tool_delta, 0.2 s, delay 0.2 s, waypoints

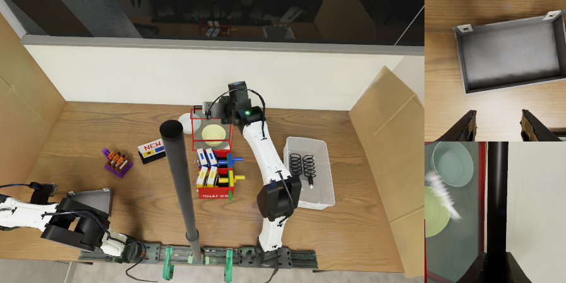R 45 699 608, -35 63 69, -2 -74 67, 14. L -539 842 241, 3 91 41, 100 -2 -3, 35. Camera 1008, 2 84 54, 100 -2 0

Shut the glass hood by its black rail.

R526450429502500502486 L500500500500500500499
